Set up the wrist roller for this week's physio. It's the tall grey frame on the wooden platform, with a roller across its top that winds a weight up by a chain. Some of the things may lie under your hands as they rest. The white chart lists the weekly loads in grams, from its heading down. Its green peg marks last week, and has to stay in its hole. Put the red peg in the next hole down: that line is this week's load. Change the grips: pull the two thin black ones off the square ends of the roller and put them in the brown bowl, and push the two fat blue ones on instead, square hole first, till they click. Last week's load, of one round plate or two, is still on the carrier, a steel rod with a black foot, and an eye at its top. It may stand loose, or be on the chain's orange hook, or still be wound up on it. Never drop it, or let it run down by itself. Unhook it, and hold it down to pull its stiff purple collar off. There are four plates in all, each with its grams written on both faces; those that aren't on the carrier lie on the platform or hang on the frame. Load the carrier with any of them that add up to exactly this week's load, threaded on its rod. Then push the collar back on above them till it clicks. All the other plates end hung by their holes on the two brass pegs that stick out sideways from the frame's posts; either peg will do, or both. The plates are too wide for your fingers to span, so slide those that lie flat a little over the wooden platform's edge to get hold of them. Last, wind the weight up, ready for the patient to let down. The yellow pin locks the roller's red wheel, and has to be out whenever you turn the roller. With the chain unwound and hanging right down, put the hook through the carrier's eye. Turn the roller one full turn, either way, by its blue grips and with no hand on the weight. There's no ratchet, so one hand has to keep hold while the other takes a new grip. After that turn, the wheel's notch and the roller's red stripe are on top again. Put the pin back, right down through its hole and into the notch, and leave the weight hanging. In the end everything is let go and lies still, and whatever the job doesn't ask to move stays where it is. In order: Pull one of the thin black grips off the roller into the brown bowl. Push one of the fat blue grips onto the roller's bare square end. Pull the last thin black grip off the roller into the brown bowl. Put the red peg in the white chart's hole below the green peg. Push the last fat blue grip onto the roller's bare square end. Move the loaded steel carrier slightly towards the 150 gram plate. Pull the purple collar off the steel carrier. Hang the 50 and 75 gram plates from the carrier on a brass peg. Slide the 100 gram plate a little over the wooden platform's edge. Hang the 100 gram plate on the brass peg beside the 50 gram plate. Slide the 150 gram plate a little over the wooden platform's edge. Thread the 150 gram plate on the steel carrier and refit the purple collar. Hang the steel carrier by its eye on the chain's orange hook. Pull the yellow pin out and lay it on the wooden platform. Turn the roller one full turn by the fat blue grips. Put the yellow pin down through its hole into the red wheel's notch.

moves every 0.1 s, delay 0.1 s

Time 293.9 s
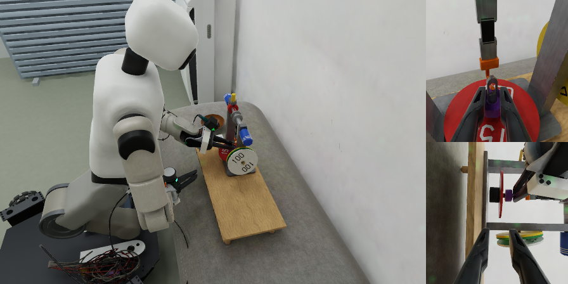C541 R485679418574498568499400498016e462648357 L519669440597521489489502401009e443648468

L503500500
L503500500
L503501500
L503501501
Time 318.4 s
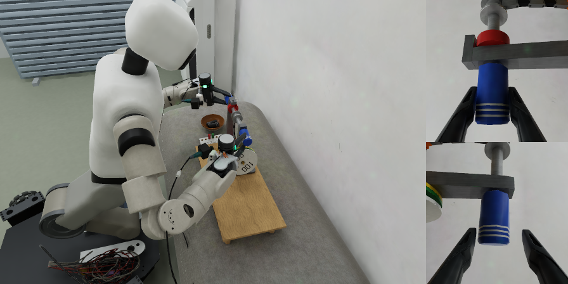C541 R522637411550499586499400500045e473634342 L516638465577496436505600500029e442645480

R501500504501500495500 L500500500499500510490
R501500503501500494500 L500500500498500512490
R502500503501500494500 L500500499498500511490
R502500503501500496500 L500500499499501507490
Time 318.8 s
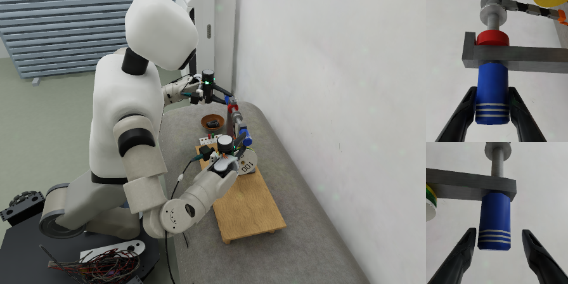C541 R522637412550494587490401499045e473636344 L516638465577507436489599498029e442644481

R501500503501500496500 L500500500499501506490
R501500502501500496500 L500500500498500508490
R501500502501500496500 L500501500498500508490
R501500503501500495500 L500501500499501508490
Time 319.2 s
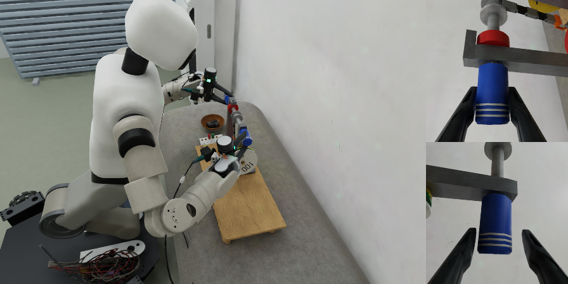C541 R523637413549489586483402497045e473637345 L516638465575515436477597495029e443643482

R501500503501500496500 L500500500499500507490
R501500502501499497500 L500500499499500507490
R501500502501499496500 L500501500499500508490e501494511
R501500503501500495500 L500501500498500508490e500492513
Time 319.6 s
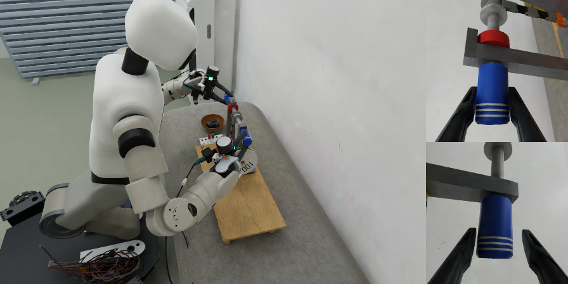C541 R524637414548486586478403496045e474638346 L516638465573521435467594493029e444642484

R501500503501500496500 L500501500499501508490
R501499502501500497500 L500500500499501507490
R500499502501500494500 L500501500498500512490
R500499502502500490500 L499501500498500517490
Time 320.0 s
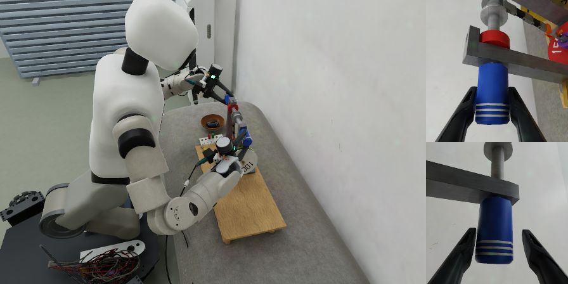C541 R524636415547481586470405495045e474639348 L516638465570529435454588490029e445637491

R501500501503500490500 L499502500498501519490
R500500501502500490500 L499501500497501519490
R500500501502500490500 L499501500497501519490
R500500500502500490500 L499501500497501519490
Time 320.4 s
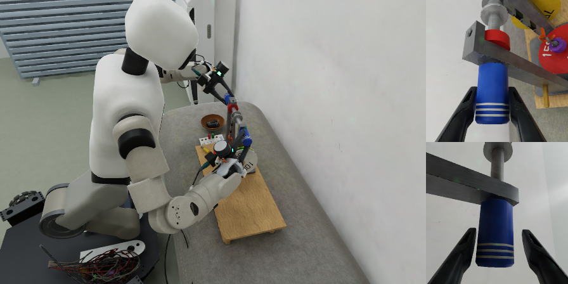C541 R524636415542470586454412492045e474640350 L516639465557546432428568486029e449623501

R500500500502501490500 L499501499497501519490
R500500500502500490500 L499501499497501519490
R500500500502500495500 L499500499499501511490
hold
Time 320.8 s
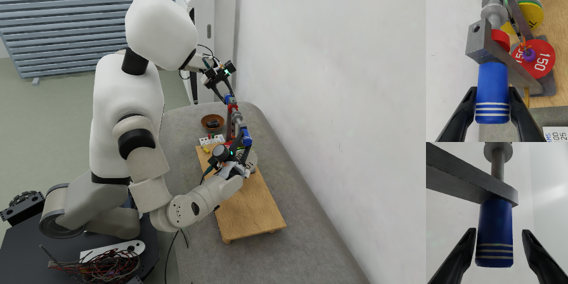C541 R524636415539464585445417490045e475641352 L515639465546555431416552485029e453614504

hold
hold
hold
R500500500500500500460
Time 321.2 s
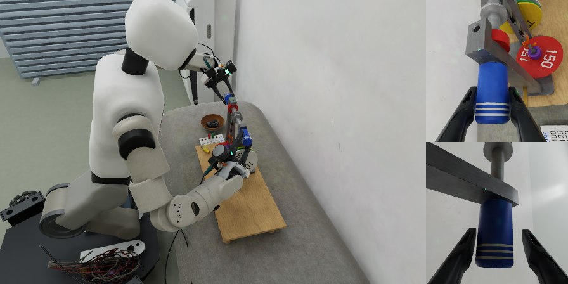C541 R524636415539464585445417490045e475641352 L515639465546555431416552485029e453613504

R500500500500500500460
R500499500500500499468
R500499500500500499468
R500499500500500500468
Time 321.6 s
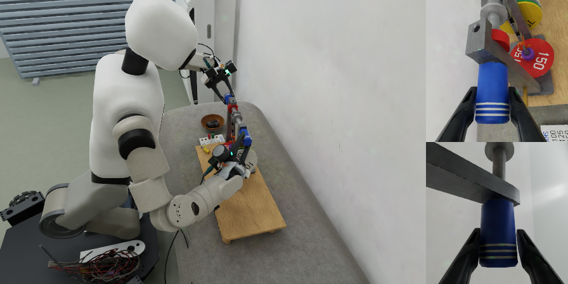C541 R524636415539464585444417490032e474641352 L515639465546555431416552485029e453613504

hold
hold
hold
hold
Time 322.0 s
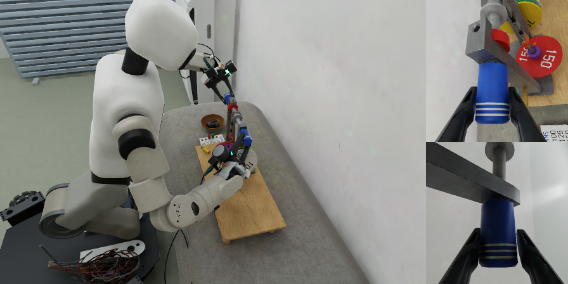C541 R524636415539464585445417491032e474641352 L515639465546555431416552485029e453613504

hold
L500500499500500500518
L500500500500500500518
L500500500500500500514
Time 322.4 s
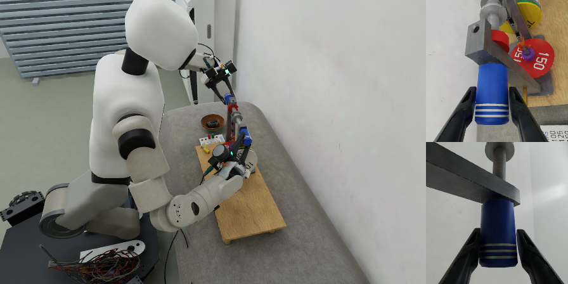C541 R524636415539464585445417491032e474641352 L515639465546555430416551485044e453613504

hold
hold
hold
hold
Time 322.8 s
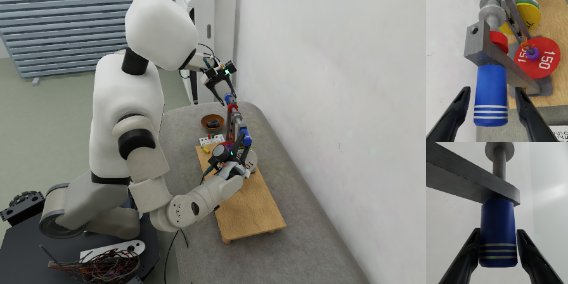C541 R524636415539464585445417491032e474641351 L515639465546555430415551485045e453614504

R500500501499500508490 L501500501501500491500
R500500501497500516490 L502500502503500483500
R499501500496499518490 L500500502504499482500
R499501500496499519490 L500499501504499481500
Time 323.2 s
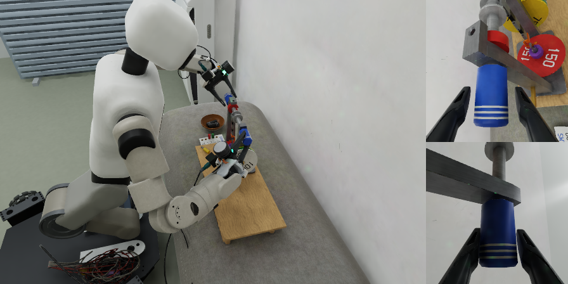C541 R524637415545475586462408493032e474640349 L516639465556547432428568487045e451614505

R500501501496500519490 L500499501504500481500e492498503
R500500501496500518490 L500499501503500482500e494498503
R500501500496500518490 L500499501504500481500
R499501500496500518490 L499501500504500481500
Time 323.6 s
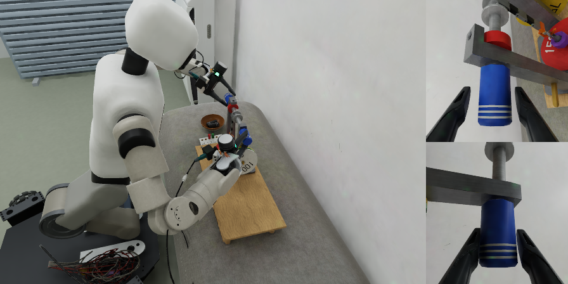C541 R524637415550494586491400499032e475638347 L516638465569532435451587491045e448615506

R500500500496500518490 L499501500504500482500
R500500501497499518490 L499500500504500482500
R500500501497500518490 L499500500503500482500
R500501500496500518490 L499501500503501482500
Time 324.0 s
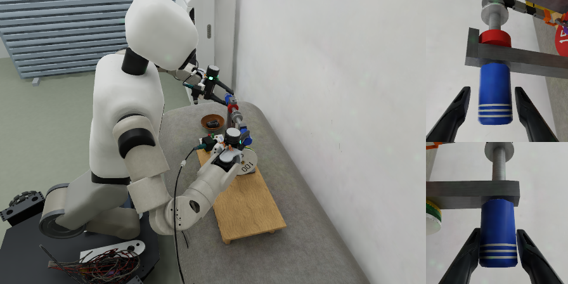C541 R524638415549513586520402503032e476636346 L516637465575514436478597496045e446617505

R500501500496499518490 L500501500504500482500
R500500500496500519490 L500500500504500482500
R500500500496500519490 L500500500503500482500
R500500501496500518490 L500501500503500482500
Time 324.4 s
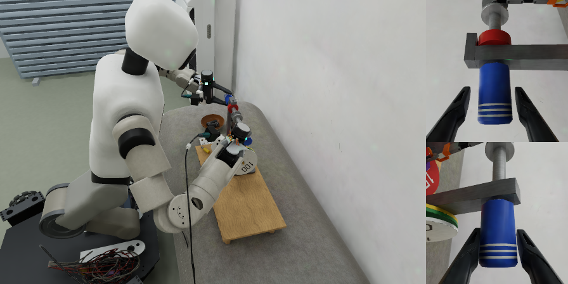C541 R524638415542531585547412509032e479634347 L516637466576496436507600501045e446620504

R500500501497500518490e513488500 L499501500504500481500
R500500501497500518490e514485498 L500500500504500481500
R500501499495499518490 L500499500503500482500e500519489
R500501500496499519490 L500499500503499482500e499521487
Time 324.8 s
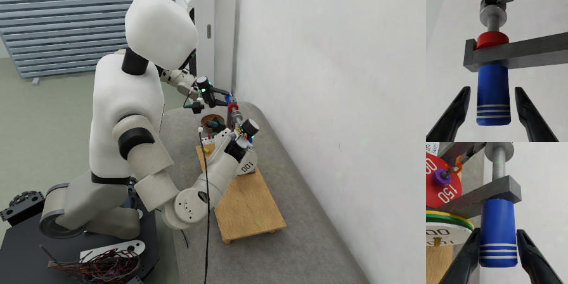C541 R523638415531546583570430513032e484630347 L516637465572478434535593507045e447627500

R500500501496500519490 L499500501503499481500
R500500500496500518490 L500500501503500481500
R500500500498500510490 L500501502500499490500
L500502503498497498500e498510489
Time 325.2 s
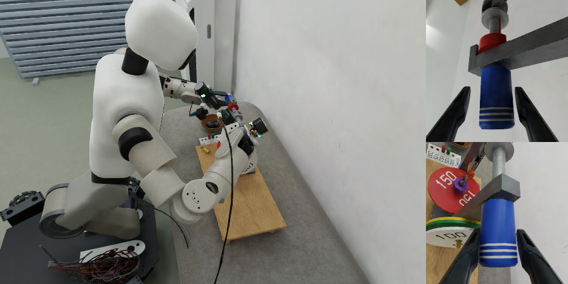C541 R523638415519555581584449515032e488626348 L516636465565464433556583510045e446636492

hold
hold
hold
L500499500500500499460
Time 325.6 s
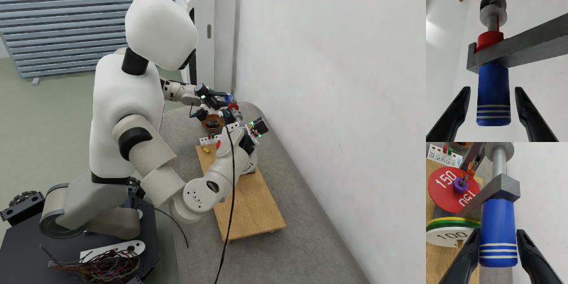C541 R523638415519555581585449515032e488625348 L516637465566464434555583510045e445638490

L500500500500500500460
L500500500500500500470
L500499500500500500473
L500499500500500500473
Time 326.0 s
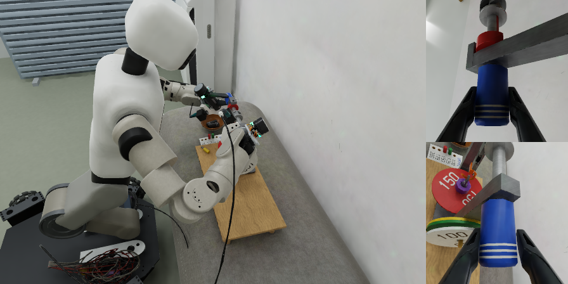C541 R523638415519555581585449515032e488625348 L516637465566464434555583510028e445638490

L500499500500500499473
hold
hold
hold
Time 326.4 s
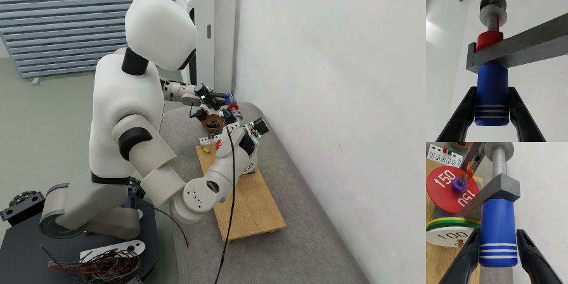C541 R523638415519555581585449515032e488625348 L516637465566464434556583510028e445638490

hold
hold
hold
R500500500500500500514
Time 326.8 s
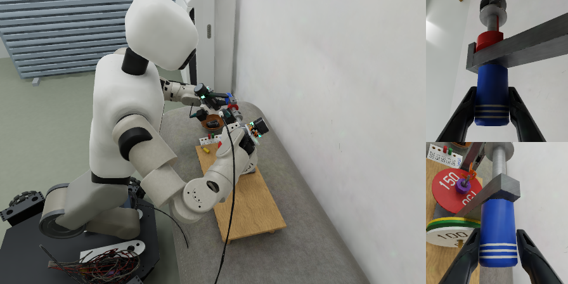C541 R523638415519555581585449515032e488625348 L516637465566464434556582510028e445638490

R500500500500500500514
R500500500500500500511
R500502499
R500502499
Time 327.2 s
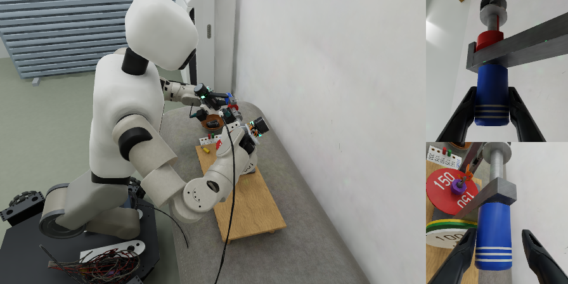C541 R523638415519554582584448515044e488625348 L516637465565463434556582510028e445638490

R500502499
R500502498500500492500 L500501500499500509490
R501502498502500483500 L501501500497500517490
R500502499503500482500 L500502501496500519490
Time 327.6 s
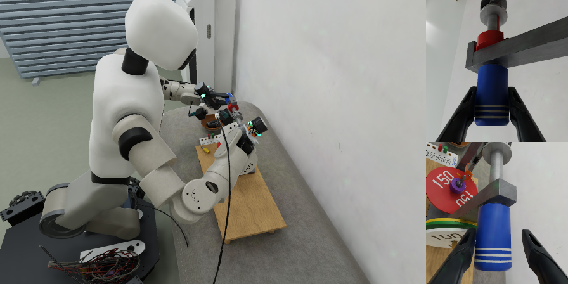C541 R524638415526550583577437514044e487625347 L516637465570471435545589508028e444637491

R500502499503500482500e495494490 L499502500496500519490
R500502499503501482500e496492490 L499502500497500519490e493498504
R501501498502501481500 L499502500497500519490e495498504
R500502499503500481500 L499502500496500519490
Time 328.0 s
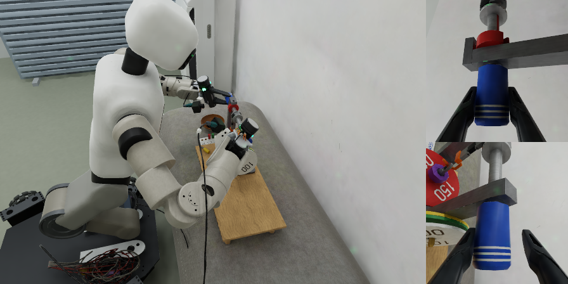C541 R524637415540534585552415509045e484625343 L516637465576491436514599502028e441635495

R500502499503500482500 L499502500496501519490
R499502499503500483500 L499502500497501519490
R499501499503500482500 L499502500497500519490
R500501499503500481500 L499502500497500519490
